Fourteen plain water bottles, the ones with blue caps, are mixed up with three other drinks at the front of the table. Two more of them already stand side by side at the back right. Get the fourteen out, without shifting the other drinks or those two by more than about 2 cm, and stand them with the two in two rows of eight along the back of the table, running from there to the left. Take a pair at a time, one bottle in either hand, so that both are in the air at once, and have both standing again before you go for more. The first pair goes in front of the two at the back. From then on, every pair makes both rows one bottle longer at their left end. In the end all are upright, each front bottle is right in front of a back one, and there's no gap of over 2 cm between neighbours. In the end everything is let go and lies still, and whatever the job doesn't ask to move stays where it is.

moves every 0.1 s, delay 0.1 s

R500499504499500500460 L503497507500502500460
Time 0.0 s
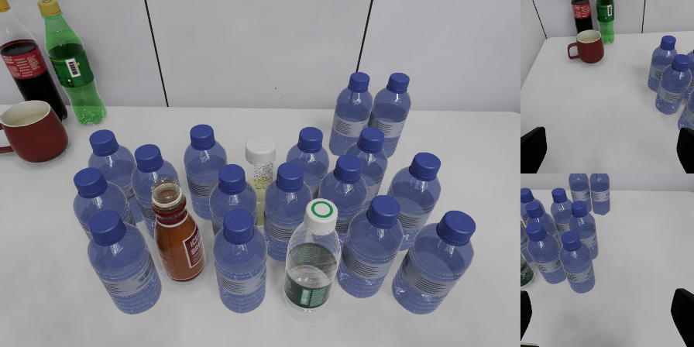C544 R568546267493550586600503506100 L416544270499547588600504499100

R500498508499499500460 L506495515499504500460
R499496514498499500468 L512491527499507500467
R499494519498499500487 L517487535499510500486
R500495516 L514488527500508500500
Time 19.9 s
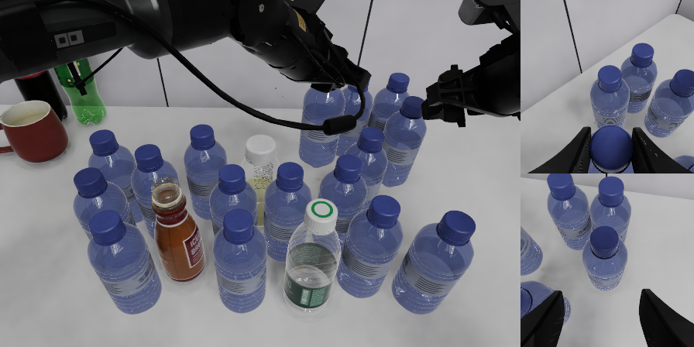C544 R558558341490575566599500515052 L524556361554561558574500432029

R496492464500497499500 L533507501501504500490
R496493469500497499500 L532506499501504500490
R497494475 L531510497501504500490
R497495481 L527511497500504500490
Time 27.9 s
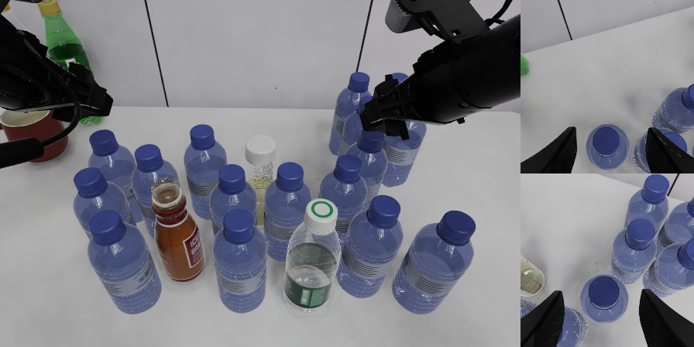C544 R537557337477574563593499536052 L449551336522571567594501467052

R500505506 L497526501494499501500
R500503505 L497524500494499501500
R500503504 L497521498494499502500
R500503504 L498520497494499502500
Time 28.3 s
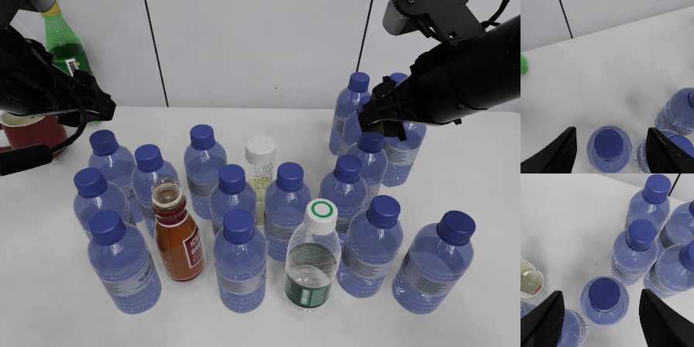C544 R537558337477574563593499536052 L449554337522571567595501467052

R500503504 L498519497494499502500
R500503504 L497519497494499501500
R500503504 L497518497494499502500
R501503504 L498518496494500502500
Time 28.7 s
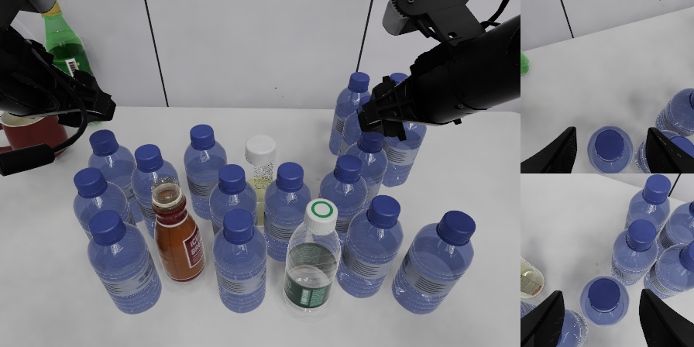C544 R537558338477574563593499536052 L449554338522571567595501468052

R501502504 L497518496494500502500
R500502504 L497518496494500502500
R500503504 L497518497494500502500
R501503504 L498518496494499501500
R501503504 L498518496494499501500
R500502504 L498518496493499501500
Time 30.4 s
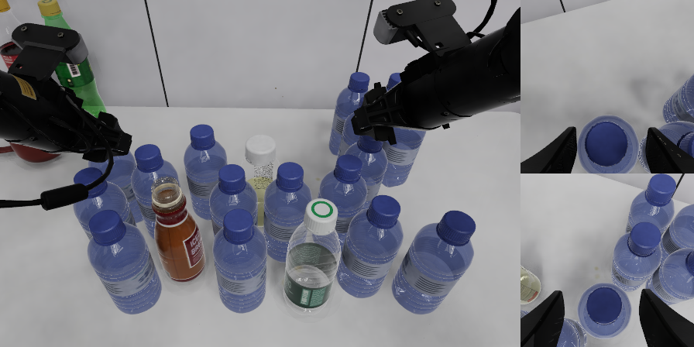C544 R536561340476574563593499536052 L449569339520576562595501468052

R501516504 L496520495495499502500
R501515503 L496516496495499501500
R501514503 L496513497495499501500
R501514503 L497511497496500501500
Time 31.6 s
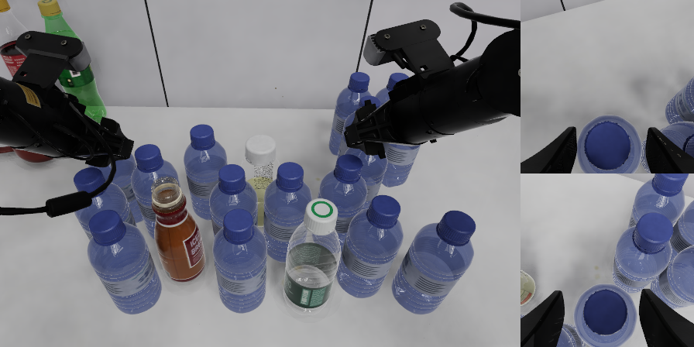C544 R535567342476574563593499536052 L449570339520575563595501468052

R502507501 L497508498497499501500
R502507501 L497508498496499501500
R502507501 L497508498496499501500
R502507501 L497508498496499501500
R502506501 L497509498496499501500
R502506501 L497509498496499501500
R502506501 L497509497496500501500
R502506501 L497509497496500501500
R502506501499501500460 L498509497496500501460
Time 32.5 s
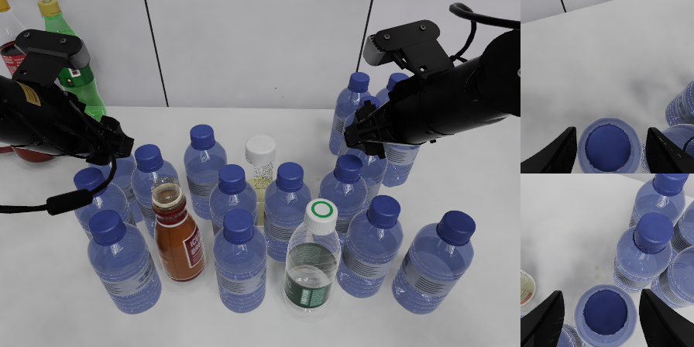C544 R535567342476574563593499537052 L449570340520575563595501468052

R502505500499501500460 L498509497496499501460
R502504500500501500472 L498509497496499501471
R502504500500501500482 L498509497496499501481
R501503500500501500482 L498509497496500501482
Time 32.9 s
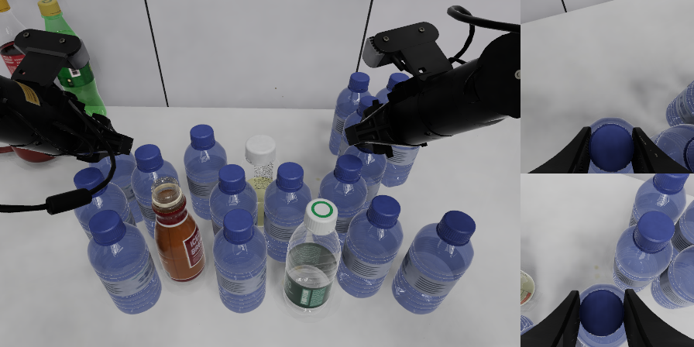C544 R535568342476574563593499536029 L449570340520575563595501469029

R501503500500501500482 L498509497496500501482
R501504500 L498509497496500501490
R501503500 L498509497496500501490
R501499502501500500490 L499504499498500501490
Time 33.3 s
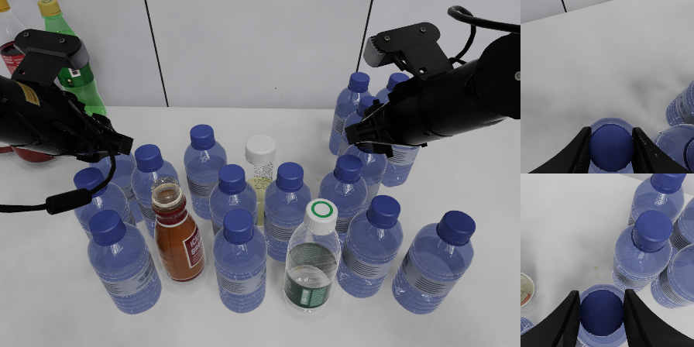C544 R535568342476574563594500535029 L449570340520575563595501468029

R500494504502500500490 L499500501500500500490
R499485506504500501490 L499490504501499499490
R498476508505500502490 L500480507503499499490
R489464511505498501490 L502467517
R479452514505496501490 L503454527503499499490
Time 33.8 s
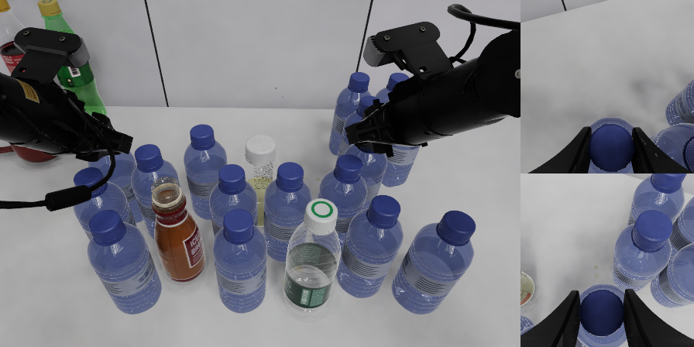C544 R535567342477574563594500535029 L449569340520576562595501468029

R469451519506494502490 L509453533504500499490
R462458521505493502490 L515462533504501499490
R466468518504494502490 L516476527502502499490
R470475524504496502490 L518483521502503499490
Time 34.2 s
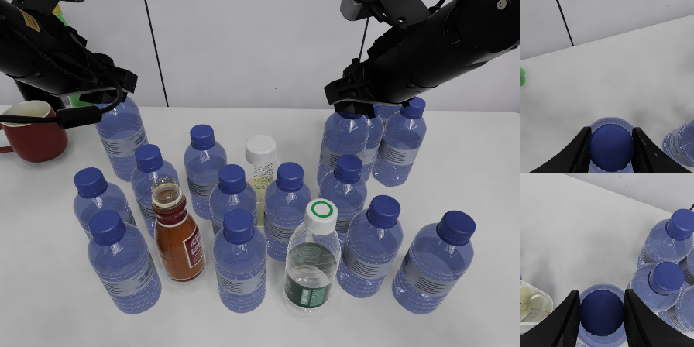C544 R526557347473574562591499541029 L452555350521573566595501469029

R473478532504497502490 L519484518502503499490
R479479530505499502490 L517486514502503499490
R484479534506500502490 L513487511503502499490
R488478539506501502490 L510488508503502499490
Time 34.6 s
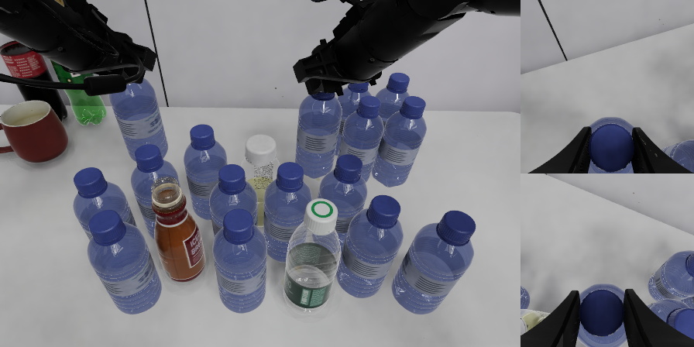C544 R519556355471574560590499544029 L456552355522572565594501466029

R490478543506502503490 L509488508503501499490
R499482545506504503490 L507487507503501499490
R507487545505505503490 L507486507504501498490
R510487535505505502490 L505488506503501498490
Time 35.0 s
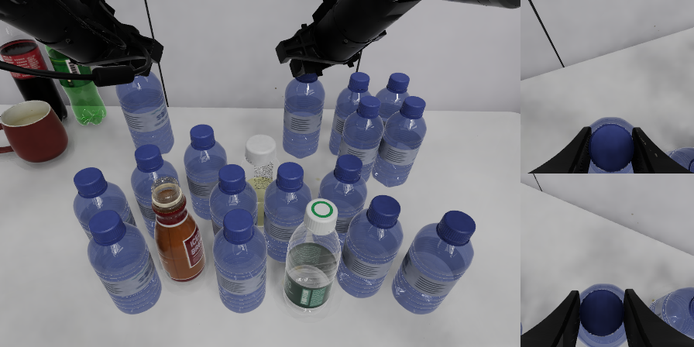C544 R516557368472574561591499542029 L458550356523571566594501465029

R515493528505505502490 L504492505
R516496523505505502490 L504494504
R516496522506505502490 L503496503501500499490
R512496519506504502490 L503499502500500500490
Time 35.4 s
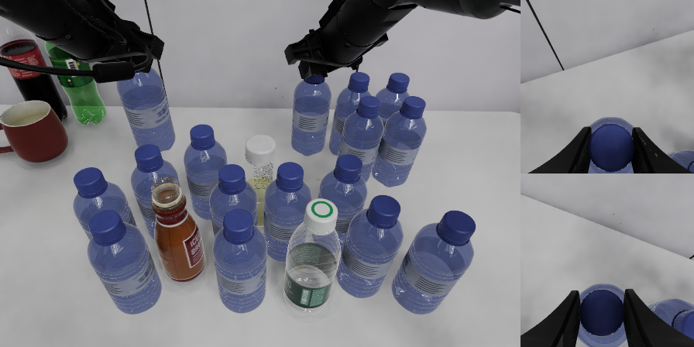C544 R520563375476576561593499538029 L459550357524571566594501465029

R508493515507503502490 L502501502
R504491511507501502490 L502501501500501500490
R503490509506501502490 L502501501
R502488508506501502490 L502501502500500500490
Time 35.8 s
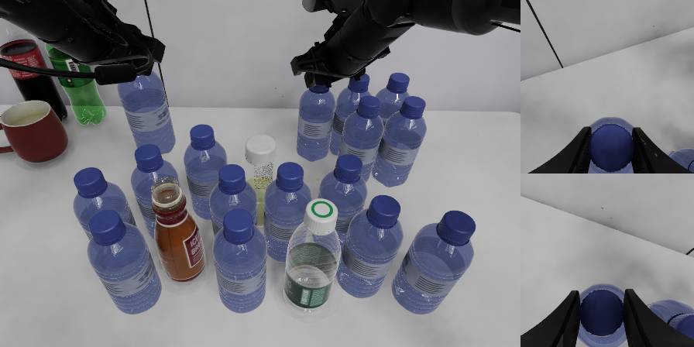C544 R522567377477576561593499536029 L459551357524572566594501465029

R502488507505501502490 L502502501
R502491506504501501490 L502502501499500500490
R503494505503501501490 L502502500
R503496504 L502503500
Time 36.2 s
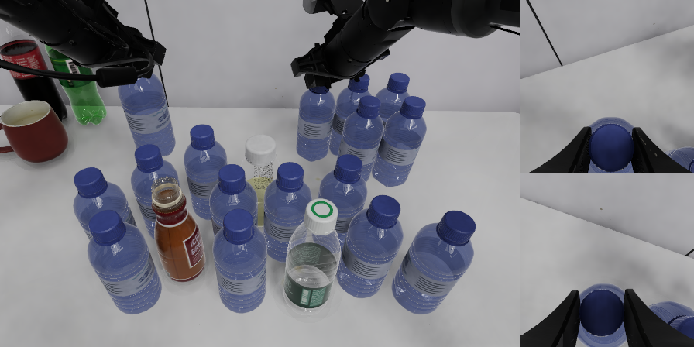C544 R523568377477575562593499536029 L459552357523573565594501465029

R503498503502501501490 L502503501
R503498503 L502502501
R503497503 L502500502
R503497503 L502499502
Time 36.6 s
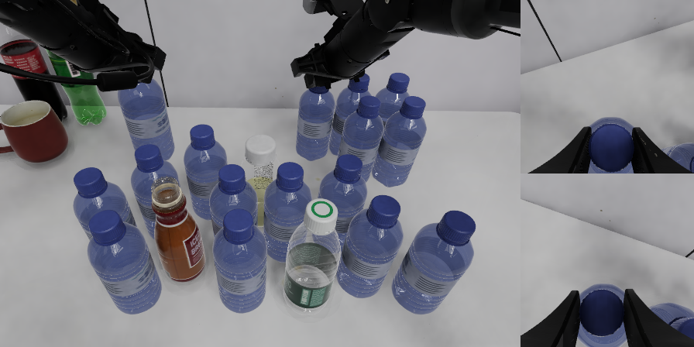C544 R522568378477575562593499536029 L458553356523574564594501465029

R503497503 L502498503
R503497503 L502498503
R503497503 L502497503
R503497503 L502497503
R503497502 L502497503
R502498502 L502497503
R501498501 L502497503
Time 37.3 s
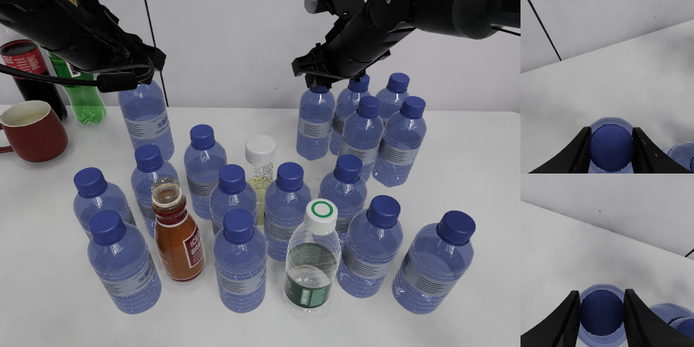C544 R523568378477574563594500535029 L458553356523574564594501465029

R501498501 L502497503
R501498501 L502498502
R501498501 L502498502
R500498501 L501499501
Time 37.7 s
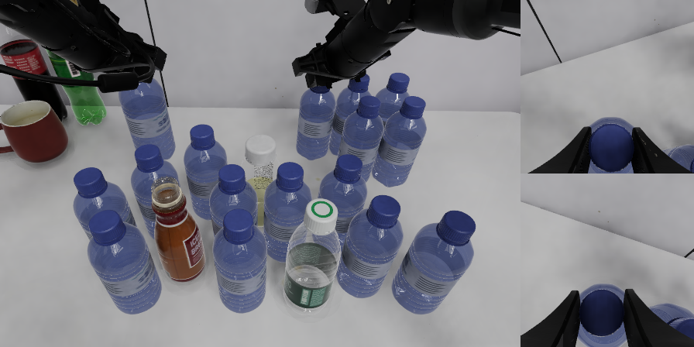C544 R523568378477574563594500535029 L459553356523573564594501465029

R500498501
R500498501 L501498500
R501498501 L501498500
R501498501 L501498500
R500498501
R501498501
R500498501
R500498501
R500498501
R500496500500500500525
R500494499500500500525
R501486494500500500518
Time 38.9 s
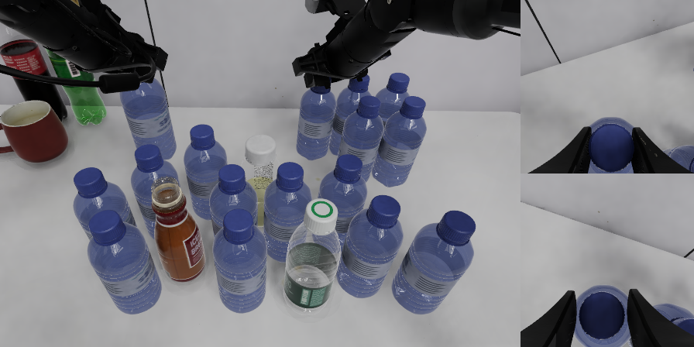C544 R523568378477574563594500535043 L459553356524573564594501465029

R502479487
R504476474499499499500 L507499504499501500490
R505479462498498499500 L513500507499503500490
R504487463497498498500 L514501507499503500490
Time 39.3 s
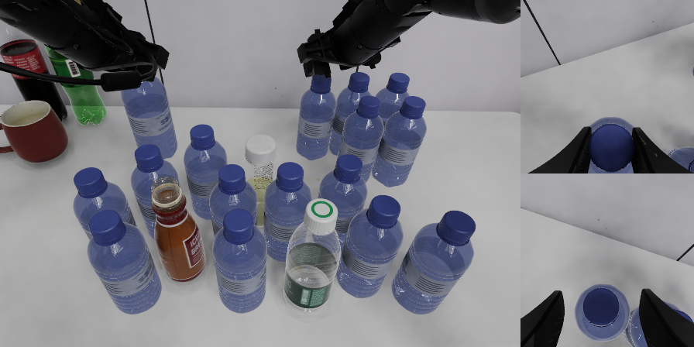C544 R525561375476573565594500535052 L460552357524572565593501464029

R502493460498497498500 L519504506499504501490
R499496457498496499500 L523505507498504501490
R497497452499495499500 L527505508498504500490
R496497463499496499500 L520504506498503500490
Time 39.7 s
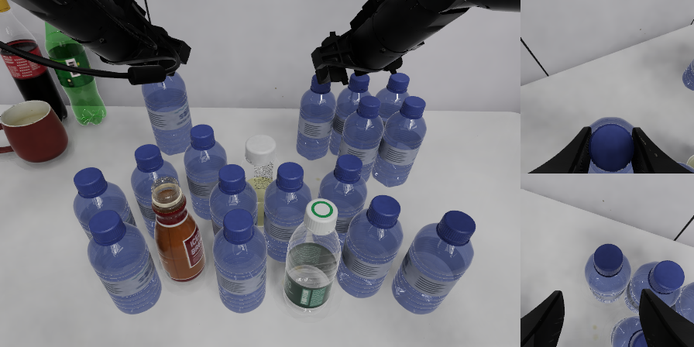C544 R527557363476574563593500536052 L467553360527572564592501460029

R495497463499496499500 L523504506498504500490
R496498459499496499500 L529505506498505501490
R497499453499495499500 L536505506498507501490
R497500462499496500500 L530505503498506501490
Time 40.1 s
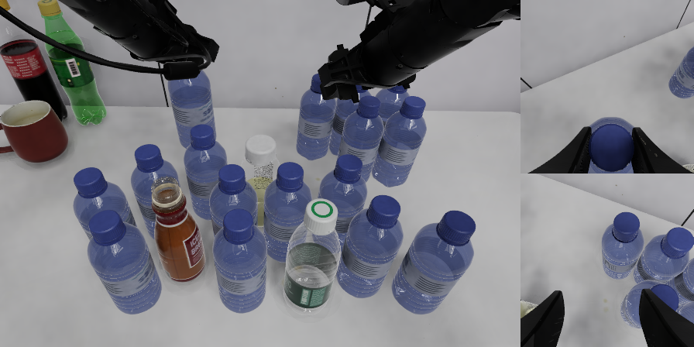C544 R527556350474574562592499540052 L476553363530572562589501455029

R497500464499495500500 L531505499498506501490
R497500461499495500500 L534505497498506501490
R497500455499494499500 L541505496498508501490
R496500466499496499500 L530504496498506501490
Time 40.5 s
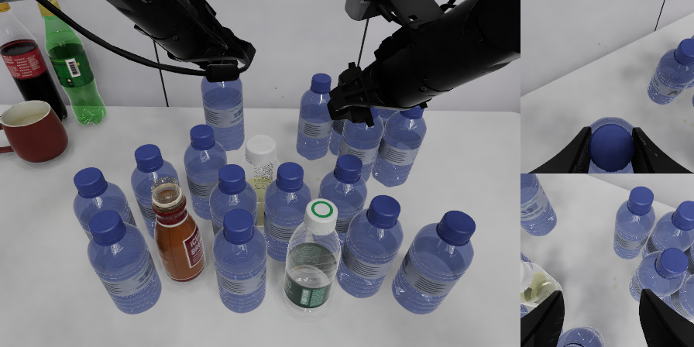C544 R527555339472574561590499543052 L488554364535573559586501448029

R497501472499496500500 L529505494498506501490
R498501474499496500500 L531506492498506501490
R498502471499496499500 L538506489498508501490
R497502478499497499500 L529505490498506501490
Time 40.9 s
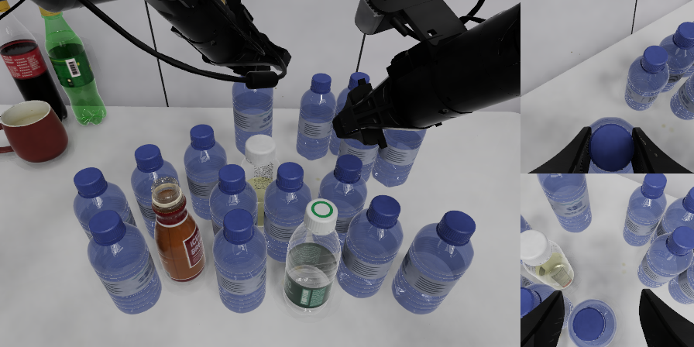C544 R527554330469574560589499546052 L499556363539573556582501442029

R496502480498497500500 L529506489499506501490
R498502481498497499500 L531507489499506501490
R498502481498497499500 L531508490499506501490
R498503482498497499500 L534513495498506501490
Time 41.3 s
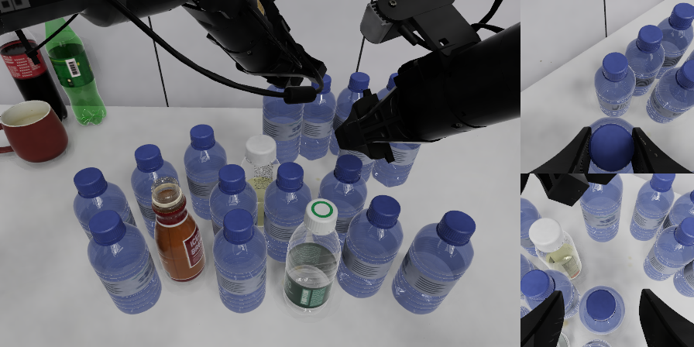C544 R527553325468573560588499548052 L510557359543573553577501437029

R498504484498497499500 L532516501498505501490
R499505486497498499500 L527516505499503501490
R499504488497498499500 L519518504
R498504489498498499500 L513517503498501501490
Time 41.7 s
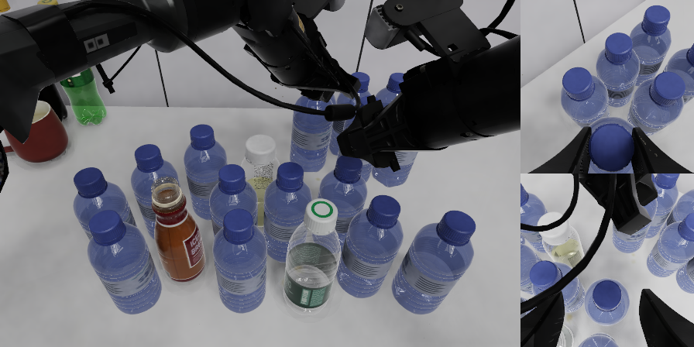C544 R527553323467573560587499549052 L521562360545573551574501432029

R498505489497498499500 L509515503
R498505490497498499500 L506512503
R498505491497498499500 L503508501
R498505491497498498500 L501507499
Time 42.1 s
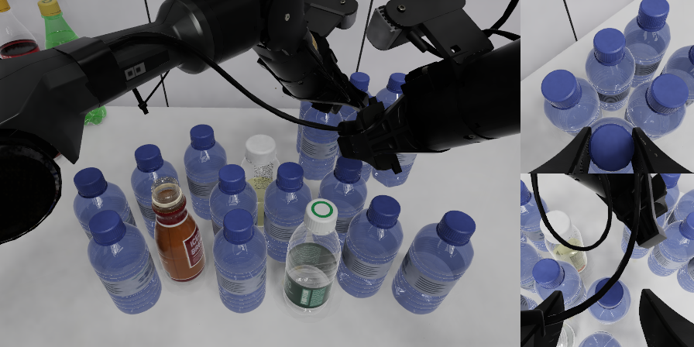C544 R527553322466573560587499550052 L525568362545574549573501432029

R499505491497498498500 L500506498499501501490
R499505491497499498500 L499508498
R499505492 L499510498498500502490
R499505492 L499511498
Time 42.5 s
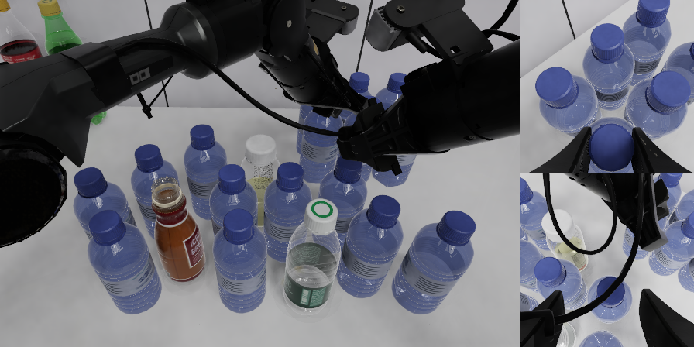C544 R527553321466573560587499550052 L525570361545575549573501431029

R499505492 L498508498
R499505492498498499500 L498507497
R500505492498498499500 L498507498
R500505493 L498508497
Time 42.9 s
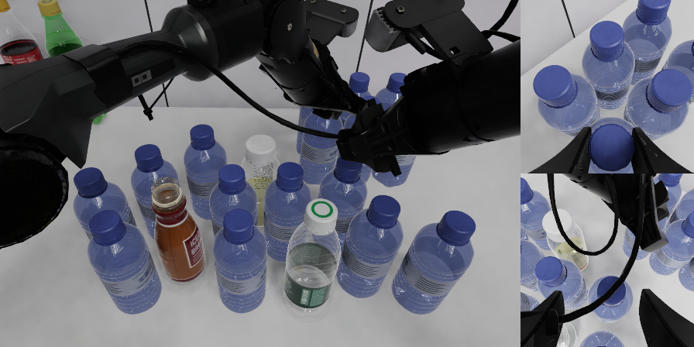C544 R527553321466573560587499550052 L525570361545575549573501431029

R499504494 L498507497
R499503494 L498508498
R499503494 L498508497
R499503494 L498507497
R499503494 L498507497
R499504494 L498507497
R499504494 L498508497
R499504494 L498508497
R499503495 L498507497
R499503495 L498507497
R499503495 L499500498499500501525
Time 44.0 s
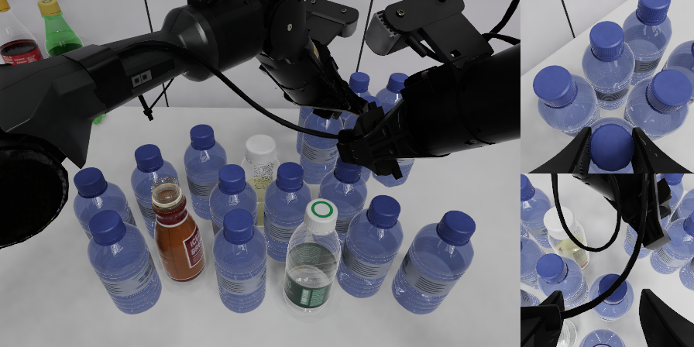C544 R527553321466573559586499551052 L525570361545574549573501431029

R499503494 L500493499500500501525
R499503495 L496488494499500501519
R499503495 L489489487498500502500
R499503494 L478492478496500503500
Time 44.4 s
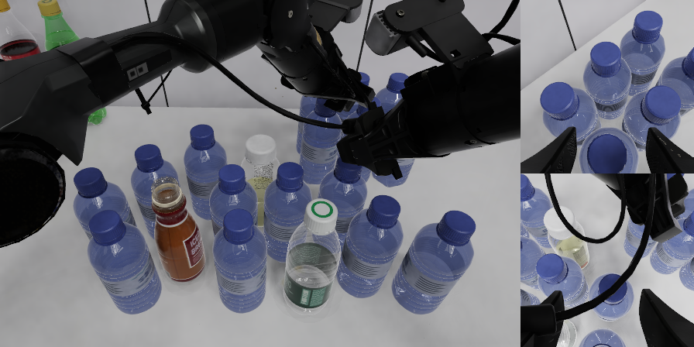C544 R527553321466573559586499551052 L525563361547571552573501431053

R499503494 L472493473495499504500
R499503495 L476497477496499503500
R499503495 L472499478496499503500
R499503494 L468501476496498503500
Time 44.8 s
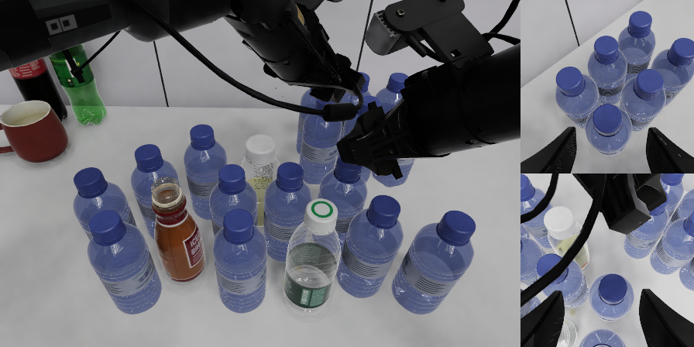C544 R527553320466573559586499551052 L519556354547572551573501431053

R499503494 L462501474496498503500
R499503494 L469504481496498503500
R499503495 L467505482496497503500
R499503495 L463507480496497503500
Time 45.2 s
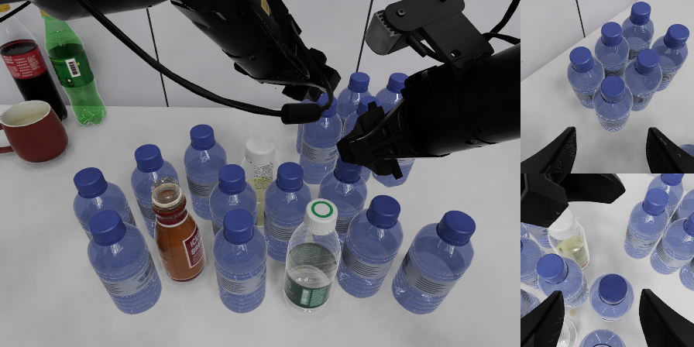C544 R527553320466573559586499551052 L510552348547572552573501432053

R499504495 L458508476496496503500
R499504495 L466508481496497503500
R495503497 L466509481496497503500
R490502500498498499500 L463510479496496503500
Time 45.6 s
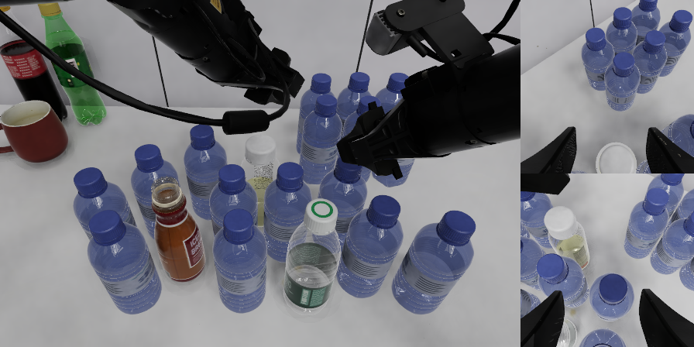C544 R526553320466573559586499551052 L500549341545572553575501434053

R486502501498497499500 L458510476495495503500
R488502502498497499500 L465511481496496503500
R483503503498496498500 L464511481496495503500
R478502505498495498500 L461512480495495503500
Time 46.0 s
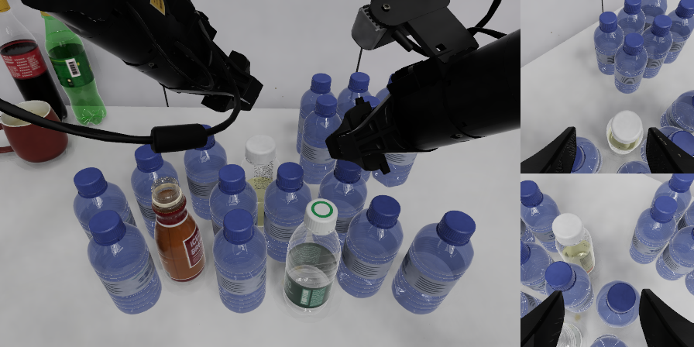C544 R523553322464573559585499552052 L490547335544571555578501437053

R473501507498495499500 L457513477495494503500
R479502505498496499500 L465513481495495503500
R476502506498495498500 L464514481495495503500
R470502508498494498500 L461514480495494503500
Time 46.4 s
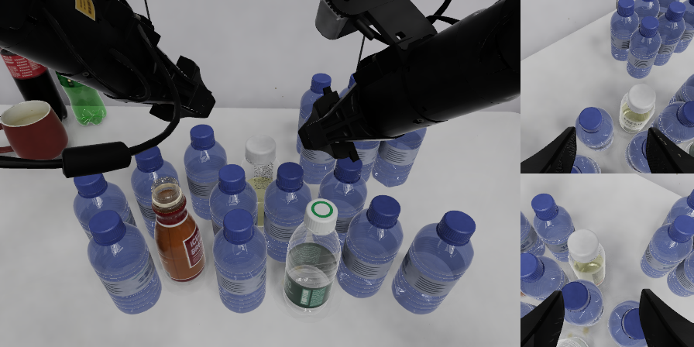C544 R516552324462573557583499556052 L479546330541571557581501441053

R465501510498494499500 L457515477495493503500
R472502507498495499500 L465515481495494503500
R470502508498495499500 L465517481495493503500
R465502510498494498500 L462519480494492503500
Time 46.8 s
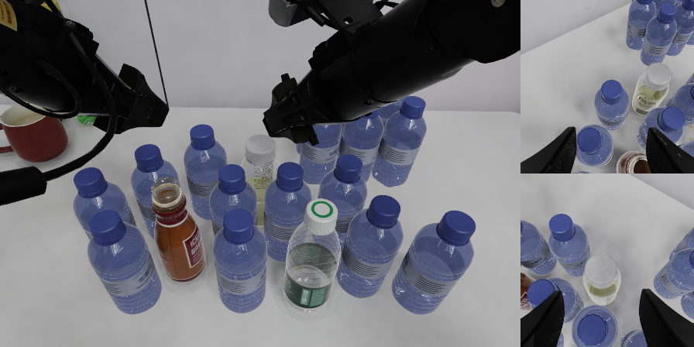C544 R507551329459573555580499560052 L468545324537571560584501446053

R460502512498494498500 L458520478494491503500
R458504512498494498500 L459524481494491503500
R462506511498495499500 L465527484494492503500
R467507509498496499500 L471528487494493503500
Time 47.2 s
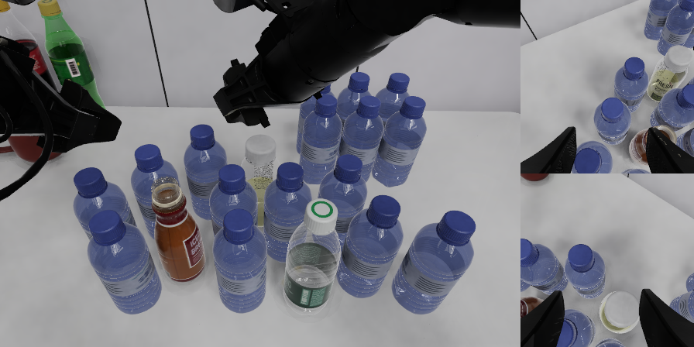C544 R494551334456573553576499565052 L457547319532571563589501454053

R479506504498497499500 L481523491495495503500
R483508503498497498500 L487524495495496502500
R485510503498498498500 L490526498495497502500
R484511502498498499500 L491528499495497502500
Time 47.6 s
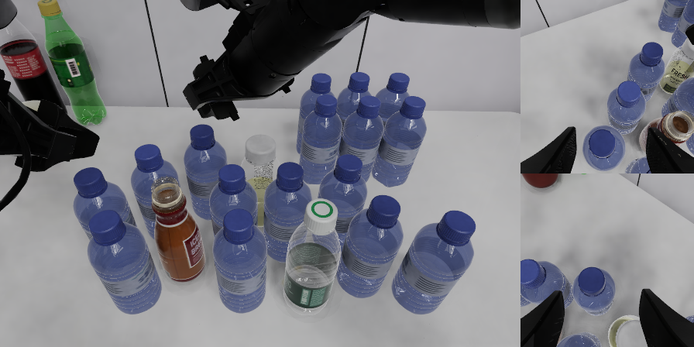C544 R488552338455573552575499567052 L452550318529571564591501458053

R485511501498498499500 L492527498494498502500
R488508500 L494526497494498503500
R490508500 L495526497493499503500
R492509500 L496525497493499503500
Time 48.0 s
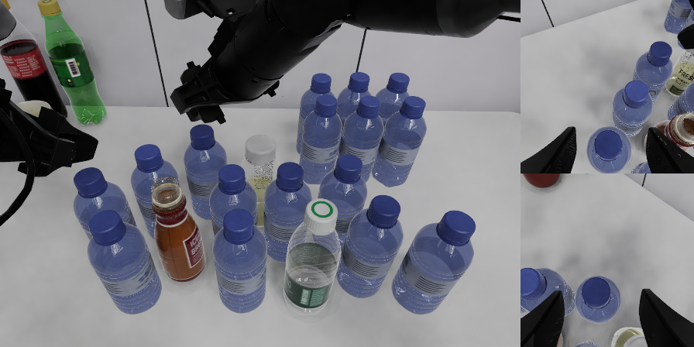C544 R484554340455573551574499567052 L451552319528570566591501460053

R492510500 L496524497493499503500
R492509500 L496524496493499503500
R492507500 L495524496493499503500
R493505499 L495523495493499503500
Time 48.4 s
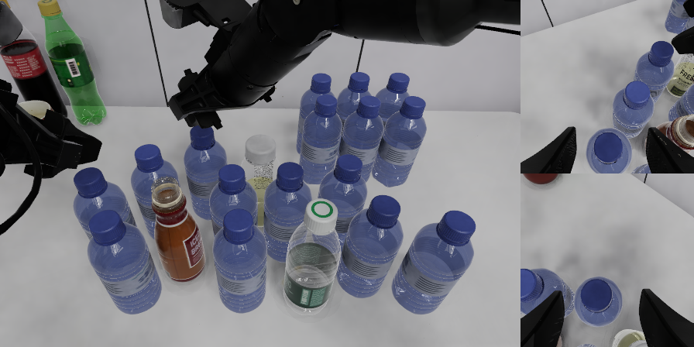C544 R483557340455574550574499568052 L451553320528570566592501460053

R494503498 L495522495493499503500
R495502498 L495521494493499503500
R495501498 L495521494493499503500
R495502497 L495521494493499503500
R495502497 L495521495493499503500
R495502497 L494521495493499503500
R495502497 L495521495493499503500
R496502497 L495521494493499503500
R496502497 L495521494493499503500
R496502497 L495521494493499503500
R496502498 L495521494493499503500
R496502497 L495520494493499503500
R500500500 L500500500500500500500
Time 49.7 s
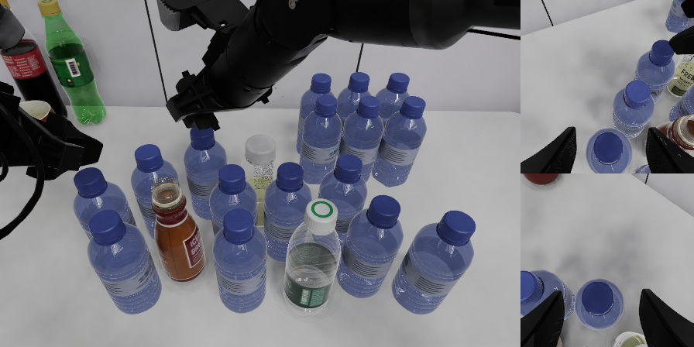C544 R483557341455574550574499568052 L451554320528570566592501460053

hold
L500502499
L499506498
L498509497497500501500
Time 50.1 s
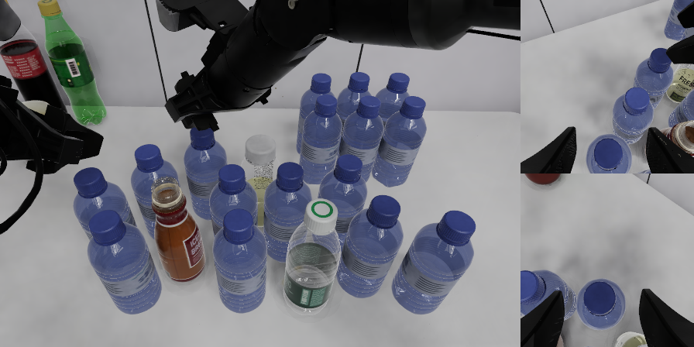C544 R482557340454574550573499568052 L451552321529568568592501460053

L498509497496500502500
L498509497496500502500
R500502499 L497510496496500502500
R500502499 L497511496496500502500
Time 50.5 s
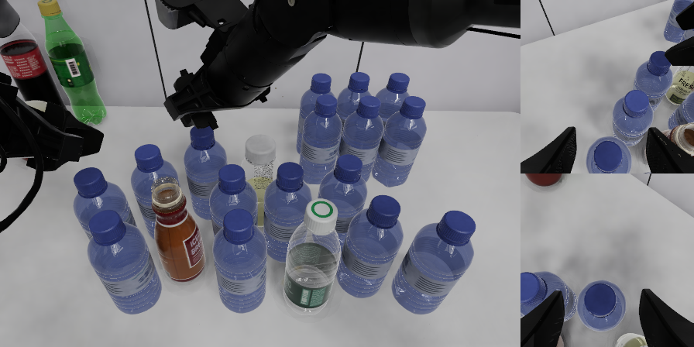C544 R482557340454574550573499568052 L452551321529567568592501460053

R500502499 L497511496496500502500
L497511496495499502500
L497511496495499502500
R499506501 L497518497494499502500
R497511503 L497525497492499503500
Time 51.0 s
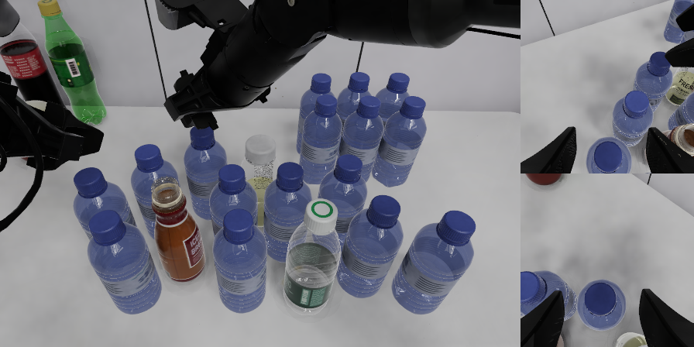C544 R482557340454574550573499568052 L452551321529567568592501460053

R495516504 L497535498490499504500
R494517505 L497541499489499505500
R494513505 L496540497489499504500
R495512503 L495538496491499504500
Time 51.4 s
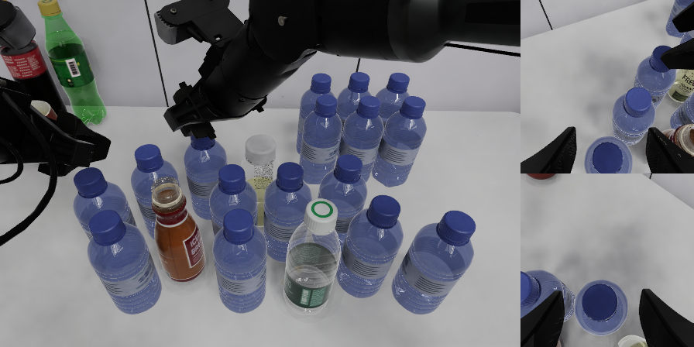C544 R481562342455575549573499568053 L452555322528569566592501460053

R497511502 L495536495492499503500
R497510501 L495534495493499503500
R497510500 L495531495493499503500
R498508500 L495528494493499503500
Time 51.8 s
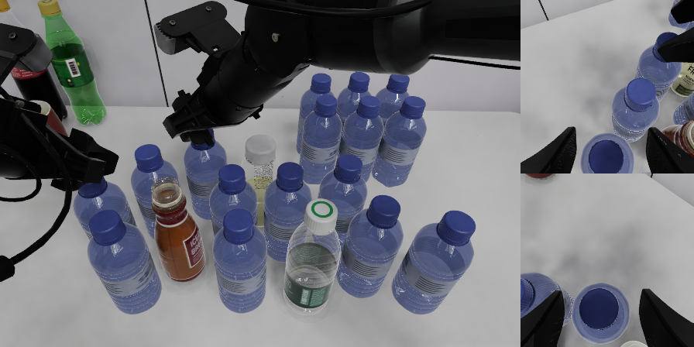C544 R480564342455574549573499568053 L452561323528571565592501460053

R498508500 L495527494493499503500
R498509499 L494528494493499503500
R498510499 L494529494493499503500
R498509499 L494528493493499503500
